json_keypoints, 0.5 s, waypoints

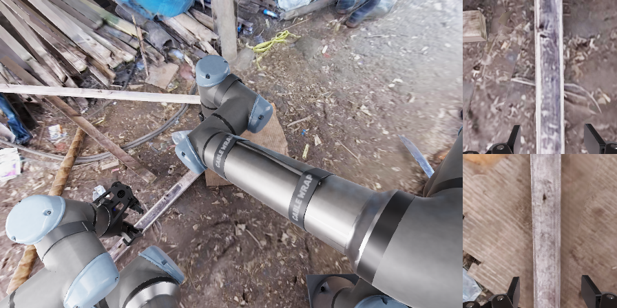R 512 39 91, 0 0 -100, -66 -75 0, 64. L 230 292 91, 8 -7 -99, -66 -75 0, 65. Camera 148 7 748, 42 -1 -91, -2 -100 0
{"right": {"points": [511.5, 39.5, 211.4, 539.9, 71.0, 91.5, 483.9, 7.9, 91.3]}, "left": {"points": [219.8, 300.5, 210.1, 201.6, 260.2, 90.7, 258.0, 323.9, 90.9]}}

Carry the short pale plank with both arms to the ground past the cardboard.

{"right": {"points": [511.1, 41.6, 204.3, 539.1, 72.8, 84.3, 483.3, 9.9, 84.3]}, "left": {"points": [220.1, 300.6, 206.7, 201.9, 260.4, 87.3, 257.9, 323.7, 87.4]}}
